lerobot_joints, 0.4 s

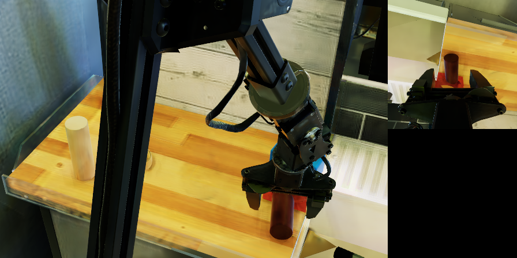R joints -11 16 37 26 22 -49, 302 -41 61, 28 7 -96, -26 97 0, 56. Camera -144 -138 534, 70 33 -64, 43 -90 0
{"j1.pos": -11.2, "j2.pos": 16.1, "j3.pos": 37.5, "j4.pos": 25.6, "j5.pos": 21.7, "j6.pos": -48.6, "grip.pos": 99}

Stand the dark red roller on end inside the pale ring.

{"j1.pos": -11.4, "j2.pos": 17.0, "j3.pos": 37.9, "j4.pos": 27.1, "j5.pos": 20.6, "j6.pos": -50.6, "grip.pos": 100}
